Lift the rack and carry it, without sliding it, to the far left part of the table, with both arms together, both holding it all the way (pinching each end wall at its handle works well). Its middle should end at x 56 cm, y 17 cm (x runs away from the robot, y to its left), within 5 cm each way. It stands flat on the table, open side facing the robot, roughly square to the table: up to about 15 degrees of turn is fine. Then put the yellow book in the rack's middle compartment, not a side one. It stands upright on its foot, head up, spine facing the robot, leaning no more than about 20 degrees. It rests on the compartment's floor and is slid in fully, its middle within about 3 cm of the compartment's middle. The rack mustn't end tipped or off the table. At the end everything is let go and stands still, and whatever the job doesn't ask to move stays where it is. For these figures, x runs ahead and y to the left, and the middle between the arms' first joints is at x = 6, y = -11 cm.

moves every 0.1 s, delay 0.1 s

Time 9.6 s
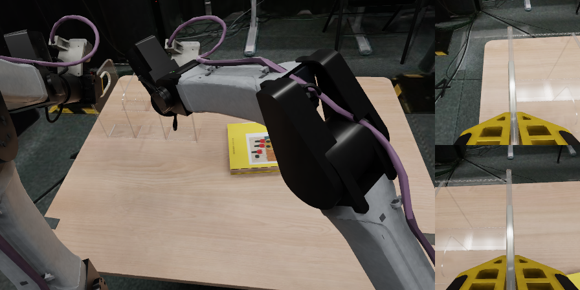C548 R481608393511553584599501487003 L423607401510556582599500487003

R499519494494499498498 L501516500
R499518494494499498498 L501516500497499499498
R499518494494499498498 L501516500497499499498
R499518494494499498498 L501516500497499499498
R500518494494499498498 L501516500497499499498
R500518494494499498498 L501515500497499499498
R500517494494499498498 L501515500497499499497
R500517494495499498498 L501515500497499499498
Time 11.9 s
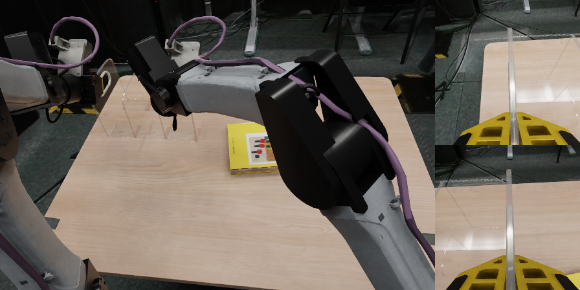C548 R481609393510554583599501487005 L423607402511555583599500487005

R502504489498499498534 L504507499496499499535
R503473506508504502519 L502493499500498500520
R505452520515507505510 L502486502502499501510
R506453520515507505500 L502485502
R506452521516507504500 L503485502
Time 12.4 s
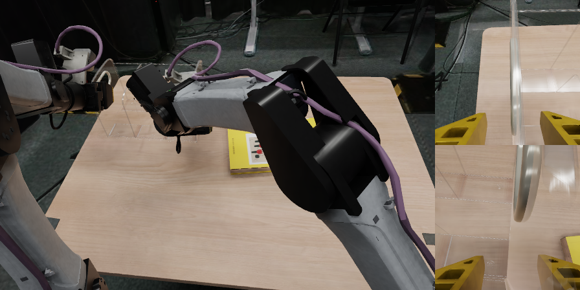C548 R480623384508568573600494494042 L423613401510560580599498488042

R507452521516507504500 L503484502
R507445510515507503500 L502478490502500500500
R507439497514508502500 L501472478500501499500
R501426482514507504505 L497459464
R497416470514505506505 L497453454
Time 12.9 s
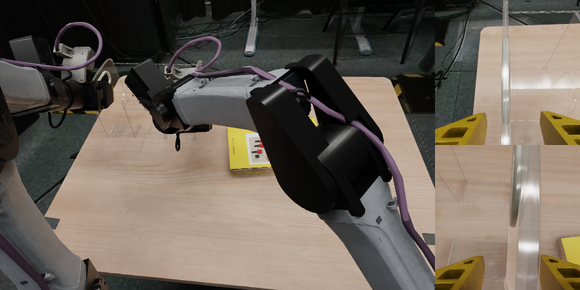C548 R480618383509566574600495493043 L424610398511561579599498488042

R512425472514503514500 L512462451500503500508
R534442479513502520500 L532474452498507500508
R561463490511503524500 L556490455495511500508
R574471503512503528500 L569498458494513500500
R576473507512502531505 L573500459494513501507
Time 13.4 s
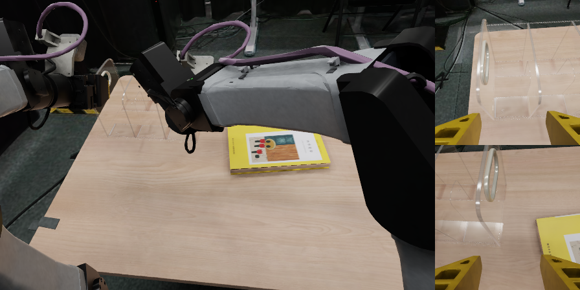C548 R491604369498565576599510494046 L434595381514560579598500482052

R570472505513500532505 L569499460495511501505
R564470503514497532500 L566496462495509501506
R563470501514496531500 L565496463496508501500
R564472500514495529500 L564499466497509500506
R564472499514494528500 L563502469498509500505
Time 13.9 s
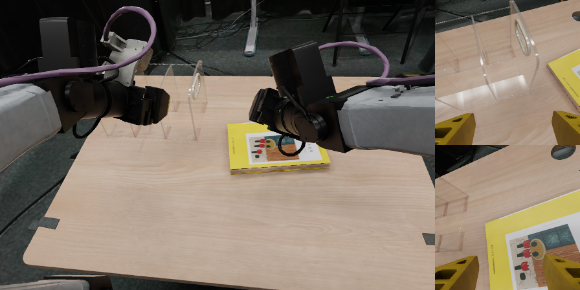C548 R526606367481562576589543486050 L467593367530563571592501460062

R565474497514493526505 L557516477499511499512
R565475496514492525505 L554527484500513499510
R565477494515492524500 L546545491500513499516
R565478493515492522500 L544555497501514499511
R566482492514492521500 L537555499500512499513
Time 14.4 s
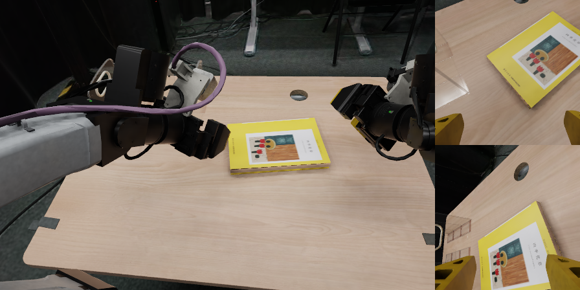C548 R564605364464548580563576483055 L493609355545569557579499439085

R568489492511493521500 L532546500501511499507
R571489494511494520505 L524526502503508498506
R573486495512495518505 L518514502503507498500
R566487496511496514500 L511503503503504497500
R558491495509497511500 L507499503503503497500
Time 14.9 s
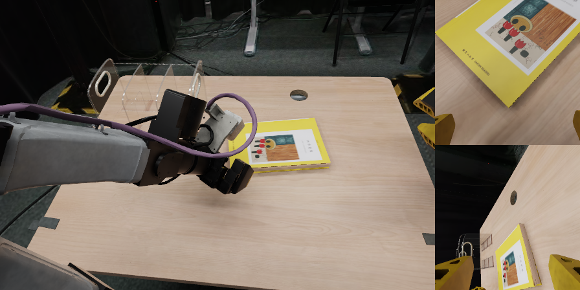C548 R594606361454533583537592484059 L500625353547573550574498433094

R539493497507497506500 L505498502503502498500
R527494499506498501500 L504499501502502498500
R512495500505498498500 L504500500501502498500
R506495500505499496500 L503500500
R504496501504499495500 L503500499
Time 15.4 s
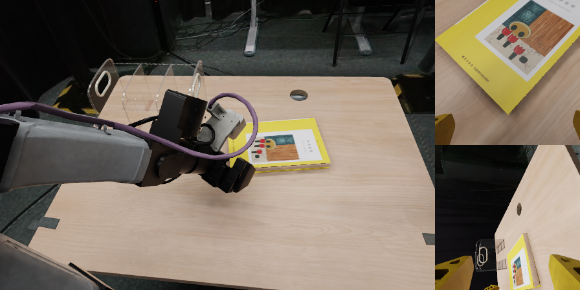C548 R608606360451524584526596487059 L501624354549571551574498432094

R504497501504499495500
R504497501504499495500
R505497502504500494500
R505497502503500495500
R505498502503500496500
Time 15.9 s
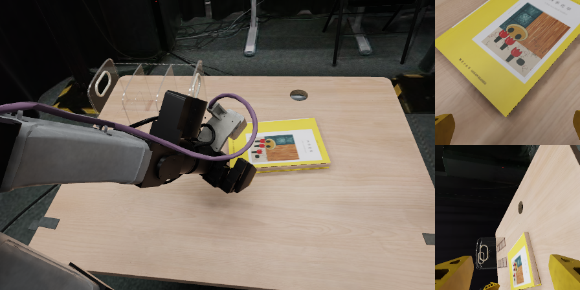C548 R607605360450523583526596489059 L502624354550570551573498431094

R504498502502501496500
R503499501
hold
hold
hold
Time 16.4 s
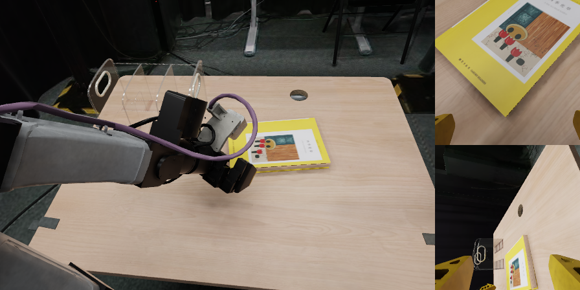C548 R609605361451523584530595492059 L502624354550570551573498431094

R500502499
R500502499
R500502499
R500502499
R500502499
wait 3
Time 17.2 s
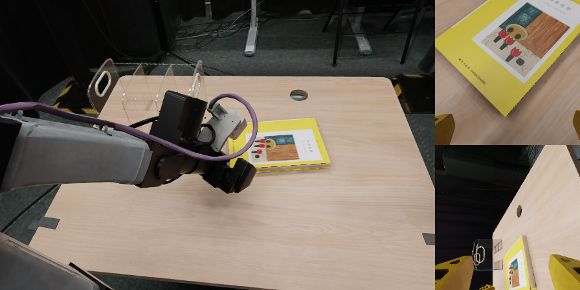C548 R609605361452523584530595491059 L502624354550570551573498431094

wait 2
R503510501501500506500 L502507503
R507521503502500510500 L504514506501500501500
R513538505503499517500 L507524512502499501500
R516549507505498522500 L510527517504498500500
R513551509506498522505 L510523520506498499500
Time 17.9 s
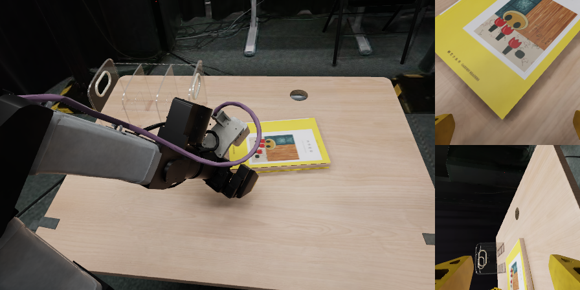C548 R613617362451518586516598489059 L503633354549573547572497431094

R509545509508497518505 L510516521507497498500
R502533513509496510500 L508505520508497497500
R497527515510496504500 L506502516506497498500
R490515523509496499500 L506504513503497499500
R483503529508496496500 L507506513501497500500
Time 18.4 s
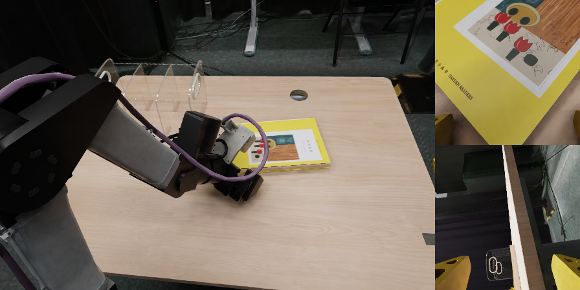C548 R615638364451506587494599490064 L506638359550569552572500431094

R481493532507497495500 L513506513499497500500
R484494532506499495500 L516507512498496502500
R491501522503501498500 L525508511497495503500
R496506515 L532509510497496503500
R499506509 L538510509496497503500
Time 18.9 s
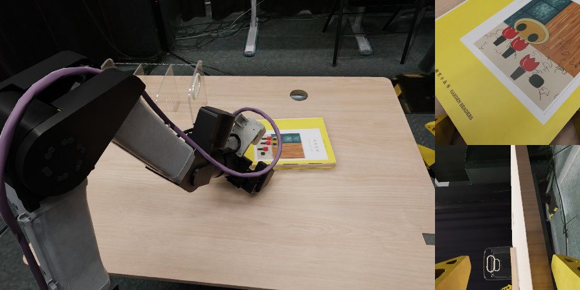C548 R608636374446502584497600496064 L513638364549567555574501433094

R500505507 L538510508496498503500
R500504505 L538510507496498504500
R499505505 L538511506496498504500
R498505505 L538511506496498505500
R498504504 L538512506496498505500
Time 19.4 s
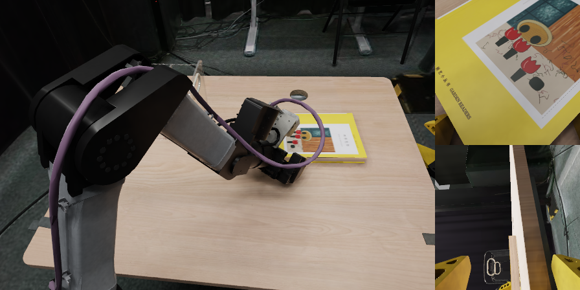C548 R609637375448502585497600495064 L531638369549567555574501433094

R498502502 L537512506496499505500
L537513506495499505500
L537514505495499505500
L538514505495499505500
L538513505496499505500
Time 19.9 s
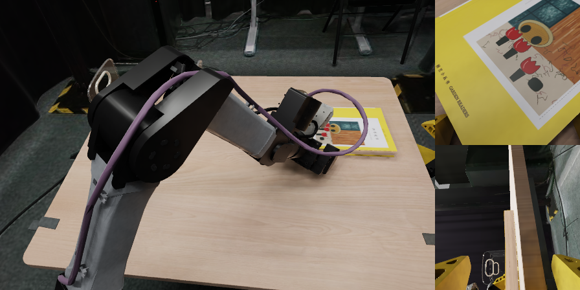C548 R608637376448502585498600496064 L549638374549568555574501433094

L538513505497499505500
L534513504497499504500
L530512504498499504500
L521511502498500503500
L515509501
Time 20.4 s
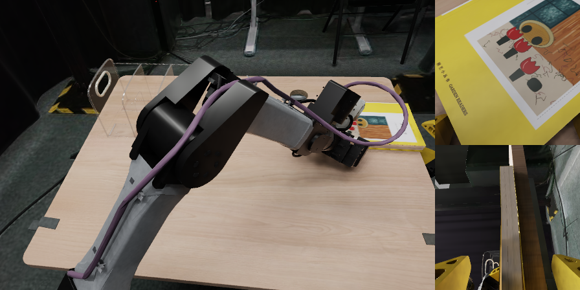C548 R608637376448502585498600496064 L564638378549568555574501432094

L507510500498500502500
L503510499498500502500
L502510498
L502510498
L502510498
L501510498
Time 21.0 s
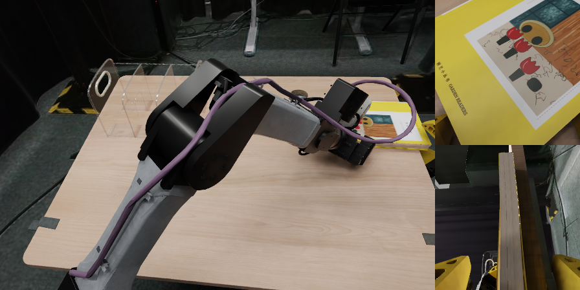C548 R608637376448502585498600496064 L567638378549568555574501433094

L501510498
L500509498
L499509497498500502500
L497509497498500503500
L496509497498500503500
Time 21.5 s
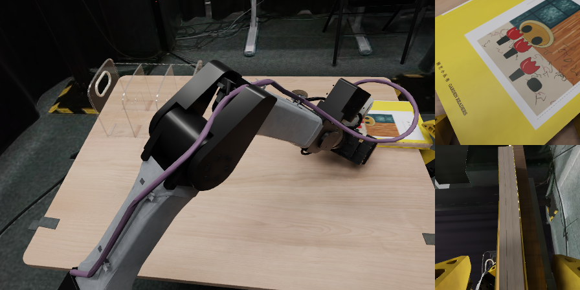C548 R608637376448502585498600496064 L568638379549567555574501433094

L496509497498500503500
L496508497
R500502500500500500460 L493506494499500502500
R500503500500500500460 L490504490499500501500
R500503500500500500460 L483504483
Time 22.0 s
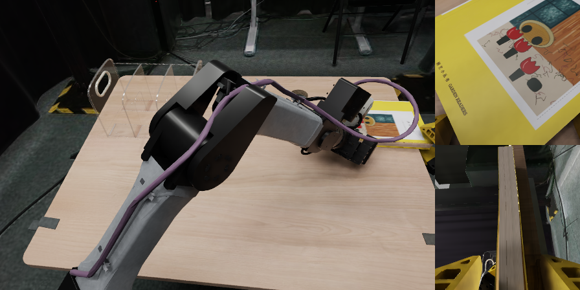C548 R608637376448502585498600496035 L568638379549567555574501433094

R500501500500500500475 L475504476498500503500
R500500500500500500484 L468493469496500505500
R500503499498500501484 L465481468496500506500
R500503499498500501484 L465470469496500505500
R500503500 L467458472498500503500
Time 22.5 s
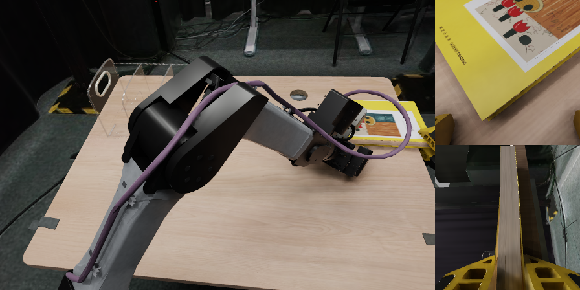C548 R608637376448501585499600498017 L561638369548569553574501432094

R499493500497500502490 L473445480503503499500
R500484500496500503490 L480432489507506495500
R497462499496501504490 L486423501514512489500
R494441499496501504490 L489418509519518485500
R492421500 L487422514521520484500
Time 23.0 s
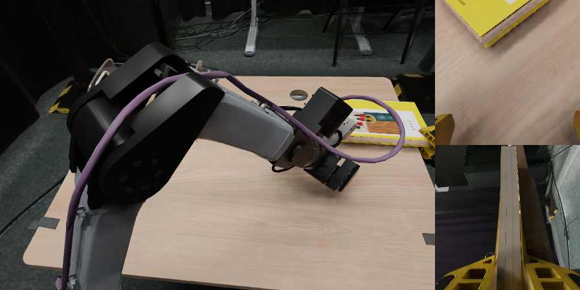C548 R607635375449505586494599491016 L550632357547576546567504426094

R492402504505499496490 L485423520522521484500
R485398504511497490490 L486422520523521483500
R477405500513496486490 L486420518524523483500
R470427496520491476490 L486419516524523482495
R466444494527486467490 L485420514525524483495
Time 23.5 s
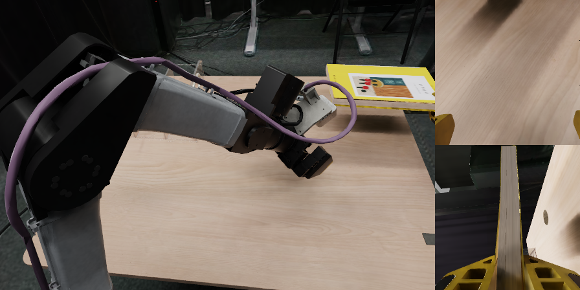C548 R603607376448505585498600493016 L540621361562568540548508413093

R464457493531484461490 L484422512525524483495
R461462491533482459490 L482423510525524484500
R456459489535481457490 L480424508525524484500
R454456488536479456490 L479425506524524485500
R452457486537479456490 L478425505524524485500
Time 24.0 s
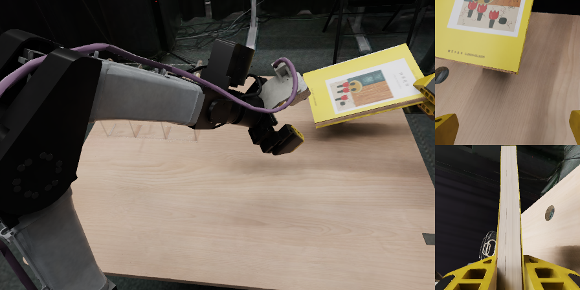C548 R591601375437507577534592520016 L531608365577555531526517405088

R453458485537478457490 L479423505525524485500
R455457486537478457490 L478420505526524485500
R456455486537477457490 L477420503527524486500
R457454486538477458490 L475423501526524486495
R457455486537478459490 L474429498525524487495
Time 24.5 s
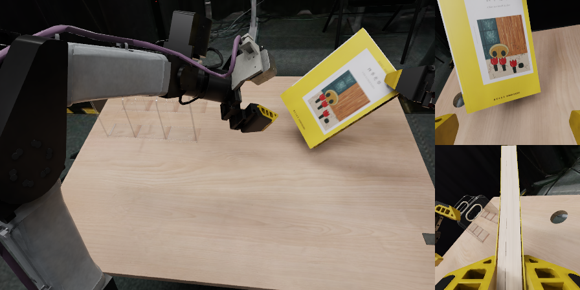C548 R575593373425518564562554557016 L522595369589543518505529404087

R458457486537478460490 L472435497523524488500
R458456487537479460490 L472442498521523489500
R460454488538479461490 L474449499518519490500
R461452490538479461490 L476453498517516491500
R462449491538479462490 L482458497515511492500
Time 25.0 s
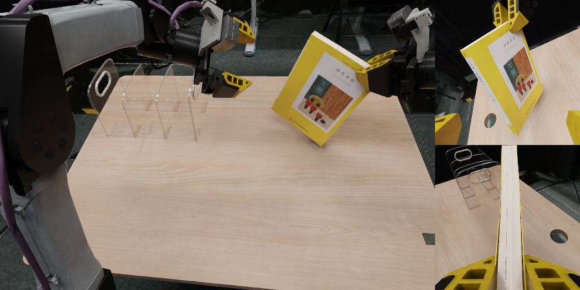C548 R560587371423537552556501583016 L513579374595533503487547413083

R463448493539479463490 L487462499513507493500
R466449493536482469490 L491468496510504494500
R470450494533484474490 L493471496509503495500
R478453496527488483490 L493473497508501495500
R484454499523491490490 L493473498509501495500
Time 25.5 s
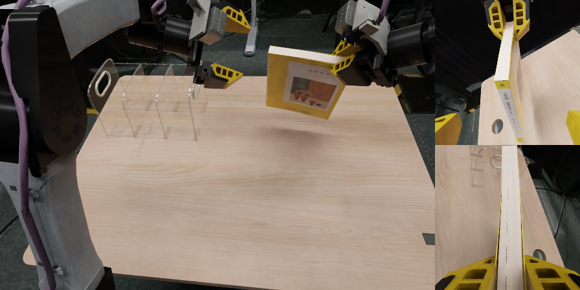C548 R546580368429553546526459587016 L511576374595531497481552417083

R490457500519494496490 L493473499509500494500
R494458500517496499490 L493472499509500494500
R494458500517496500490 L494474500508500495500
R494457501517496501490 L497476498508500496500
R494456501517496501490 L499479497507500497500
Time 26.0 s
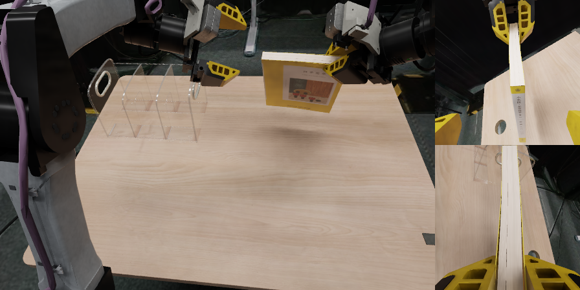C548 R544580368431557546520454587016 L509574375596528498482554418083

R493456501517496502490 L500485496505500499500
R493459500515496502490 L500494498
R494469501512497502490 L500503501
R494483501507497503490 L500507502
R496497502503498502490 L500506502
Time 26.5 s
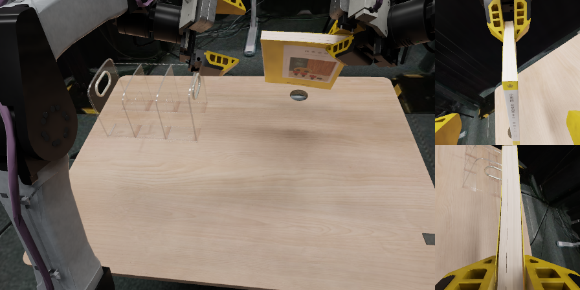C548 R543569368431550552518443580016 L509567373597525499483561422083

R499504502 L500506502
R500506501 L500506502
R501507501 L500506502
R501508501 L500506502
R501508501 L500506502
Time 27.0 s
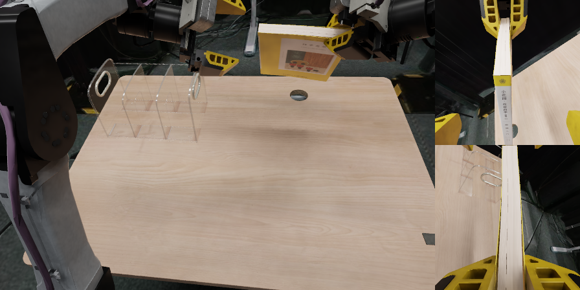C548 R542567368429547552518440578016 L509567373597526499483560422083

R501507500 L500506502
R501507500 L500504502
R501505501 L500503501
R501504501
R501503501
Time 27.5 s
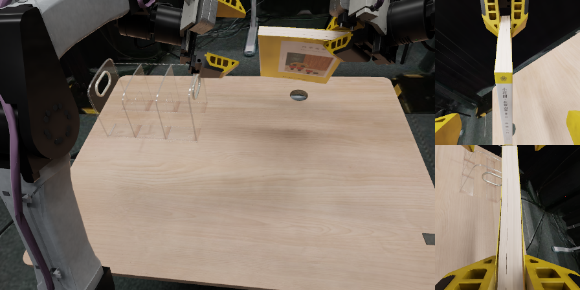C548 R542568368429548552518441579016 L509569374596526499483559421083

R501503501
R501502501
hold
hold
hold
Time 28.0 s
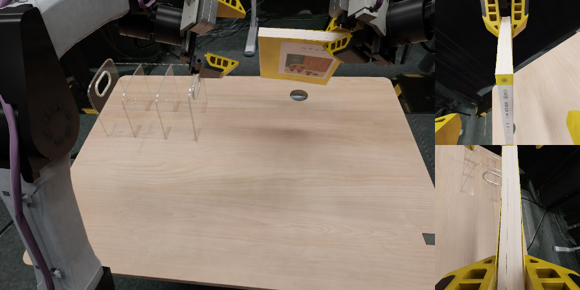C548 R542569368429548551518442579016 L509569374596527499483559421083

hold
L510501503501500499500
L520503507502499498500
L533507508502499498500
L544509507501499498500
L543508504501500498500
L538509503
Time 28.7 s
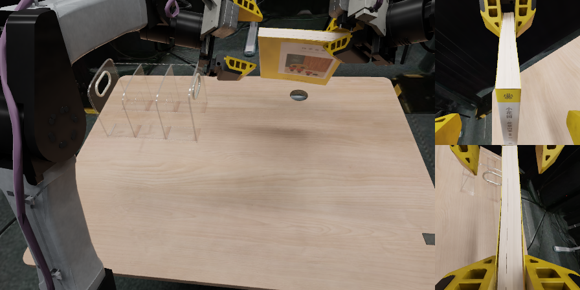C548 R542569368429548551518442579016 L518572375597526499483559421083

L525511502500500499483
L516513501498500500483
L508510502499500500460
L504508501499500500460
L503506500500500500460
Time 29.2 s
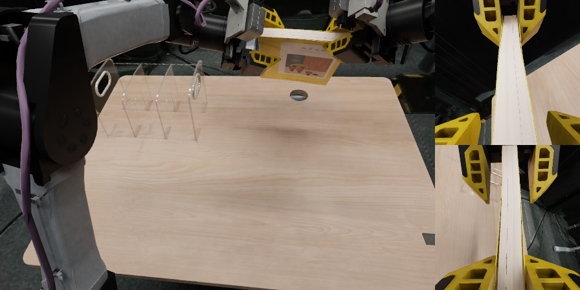C548 R542569368429548551518442579016 L526574375597525498483559421042

L503507499499500500468
L503507499499500500480
L503507500500500500484
L502506500500500500484
L502504500500500501484
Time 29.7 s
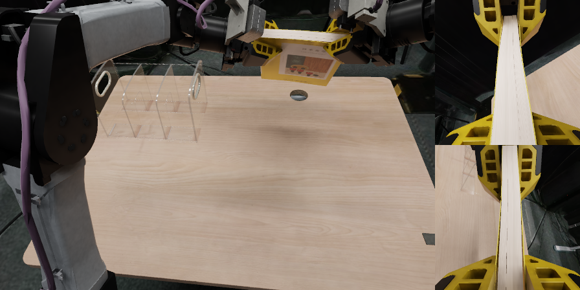C548 R543569368429549551518442580016 L527574375597524498484559421017

R499498499 L502504500
R499498500 L502503500
R499498500 L502503500
R499498500 L501503500
R499498500 L501503500
R499498500 L501503500
R499498500 L501503500
R499498500 L501502500
R499498500 L501502500
R499498500 L501502500
R499498500
R499497500
R499497500
